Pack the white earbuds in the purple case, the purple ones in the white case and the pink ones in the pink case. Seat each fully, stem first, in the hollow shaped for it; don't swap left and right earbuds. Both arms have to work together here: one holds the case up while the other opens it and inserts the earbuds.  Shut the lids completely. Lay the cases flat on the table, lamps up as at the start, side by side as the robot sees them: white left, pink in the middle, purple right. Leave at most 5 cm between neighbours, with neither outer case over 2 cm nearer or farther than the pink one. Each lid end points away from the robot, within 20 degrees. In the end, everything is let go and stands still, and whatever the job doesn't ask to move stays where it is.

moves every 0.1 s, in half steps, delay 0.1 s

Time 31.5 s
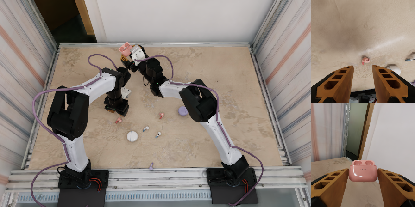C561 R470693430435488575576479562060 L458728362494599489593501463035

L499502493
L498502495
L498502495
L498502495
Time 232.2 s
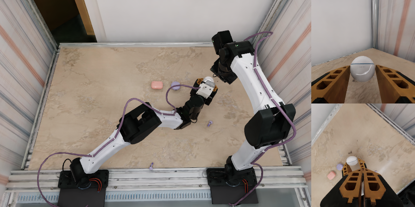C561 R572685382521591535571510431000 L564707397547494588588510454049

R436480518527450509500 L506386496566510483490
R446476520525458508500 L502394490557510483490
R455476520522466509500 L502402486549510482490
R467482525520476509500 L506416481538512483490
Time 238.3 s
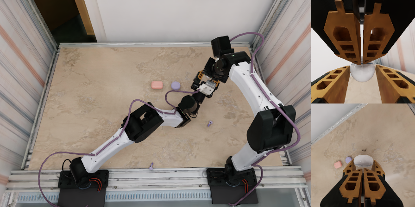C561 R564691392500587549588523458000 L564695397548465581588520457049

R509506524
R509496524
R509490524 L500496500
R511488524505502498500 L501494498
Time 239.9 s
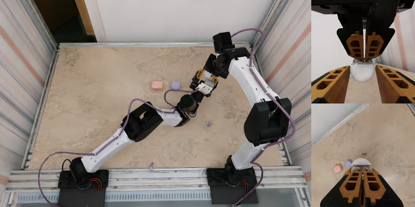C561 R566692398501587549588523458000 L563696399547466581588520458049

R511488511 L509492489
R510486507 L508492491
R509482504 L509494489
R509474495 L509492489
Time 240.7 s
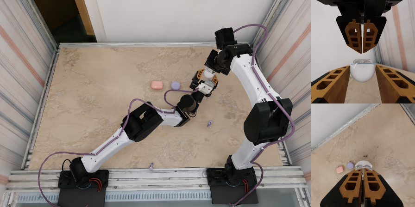C561 R567687399501586551587524458000 L563695399547466581588520458049

R510490487 L508494491
R507490488 L509494489
R507490488 L508494491
R507488490 L508494491
R507488490 L508494491
R507488490 L508494491
R507488490 L508494491
R507488490 L508494492
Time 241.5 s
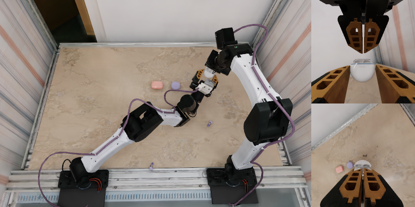C561 R567687399501587550587524458000 L563695399547466581588520458049

R506490492 L504494495
R506492492 L504494495
R507490494 L504494495
R507490494 L504494495
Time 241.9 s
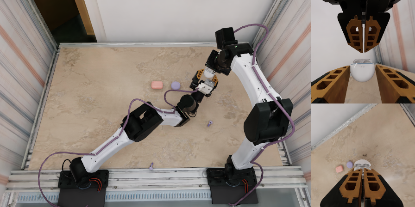C561 R567687399501587550587523458000 L563695399547466581588520458049

R507490494 L504494495
R507490494 L504494495
R507490494 L504494495
R506492496 L503494497
R506494496 L501494498
R506496496 L500494500
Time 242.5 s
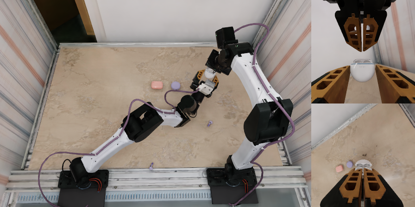C561 R567686398501587549588523457000 L564695398547466581588520457049

R505496498 L499494502
R504496500 L499494502
R504496500 L499494502
R504496500 L499494502
R505482498 L499494502
R509470495 L499494502
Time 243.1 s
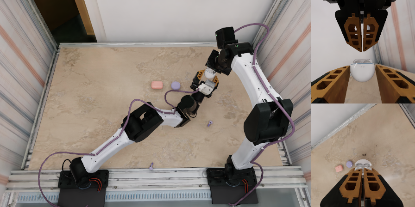C561 R567686398501587549588523457000 L564695398547466581588520457049

R511458494 L499494502
R513458490 L499494502
R514462488 L499496502
R513466486 L499496502
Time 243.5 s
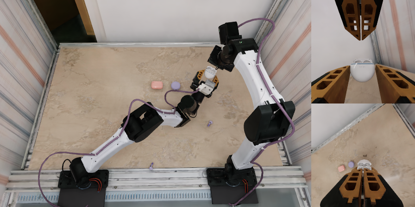C561 R568679398501586551587524457000 L564695398547466581588520457049

R509484489 L488506512494498504490
R504500491494500498500 L476518525486496507490
R501512492492500499500 L455534533475494513490
R502512496494500499500 L437548545468492519490
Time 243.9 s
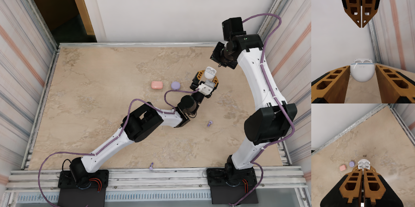C561 R569675397502586551587523457000 L563698398549470582587520456049

R501510498 L430542551469490517490
R501538487488500502514 L419536548473488512490
R500566474480500502509 L414538537476490511490
R500582465473500502506 L418538524477492512490
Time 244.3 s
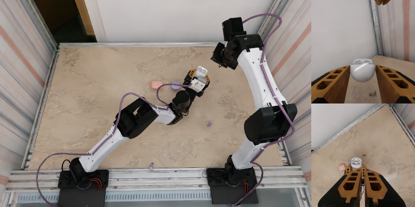C561 R570677395502588548587521456012 L552703404546484587588520457049

R497590455470500504506 L434526517483496508490
R495588450471500507508 L444512513491498505490
R494594443467500510505 L452504510
R493566456476500509500 L462502508
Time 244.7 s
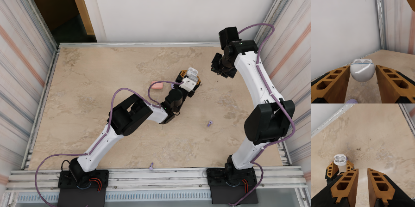C561 R571690389503594533587514453017 L544706405546492588588520456049

R491558455478502510510 L473496508
R490562446478502510510 L480490507
R492578431471502512505 L482486507
R492554447480502511500 L480488507
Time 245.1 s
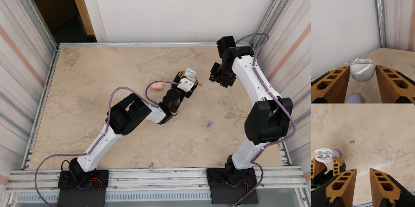C561 R571699383502597523587509452026 L543707405547493588587521456049

R491542450483504510500 L480488507
R489544443482504512500 L480486507
R490560426476506511500 L480486507
R490544441482506512500 L480486507
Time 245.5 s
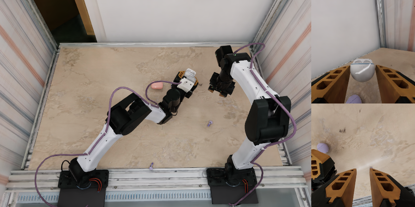C561 R572707375501599511587505451026 L543707405547493588587521455049

R489540443483506510500 L480488507
R491540440482508512500 L480488507
R492548427477510512500 L482488507
R492538438481510509500 L483490508
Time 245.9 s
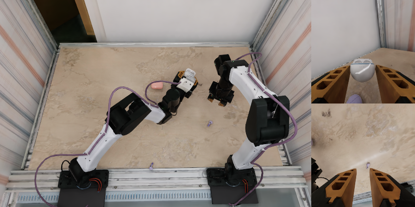C561 R572715367499600501587502450026 L542707405547493588587521456049

R490534448485508509500 L483492508
R488532456490508509500 L483492508
R488534456490508509500 L484492506
R491530461490508509500 L486492507
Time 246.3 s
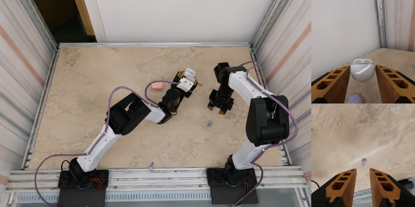C561 R572721359497600492586498449026 L542707405546493588587521456049

R489522469492508508500 L489492506
R491522476495508507500 L491492505
R490522478495508507500 L491494505
R491524481497508507500 L491492505
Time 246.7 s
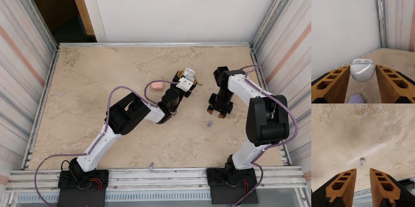C561 R572723358496599490586498449026 L542707405546493588587521456049

R490526483495508507500 L492494503
R491528481495508507500 L493494501
R492524483496508505500 L495496502
R491520481493508506500 L495498502
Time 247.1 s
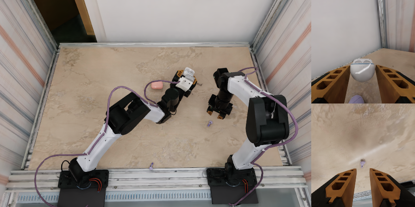C561 R572726358496600491586499449026 L541706405546492588588521456049

R493516482493508506500 L495498502
R492514479493508506500 L495498502
R492514479491508505500 L495498502
R492514477491508505500 L495498502
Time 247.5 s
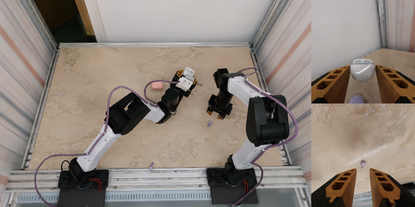C561 R572726358496600492586500449026 L541706405546492588588520456049

R492514477491508505500 L495498502
R492514477491506505500 L495498502
R492514477491506505500
R492514477491506505500
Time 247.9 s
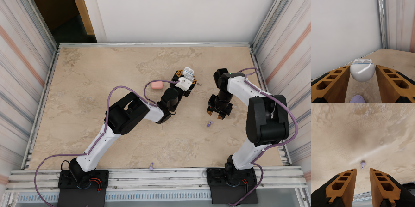C561 R572726358496600492586500449026 L541706406546492589588520457049

R492514477491506505500
R492514477491506505500
R493512482492506503500
R494508489495506502500
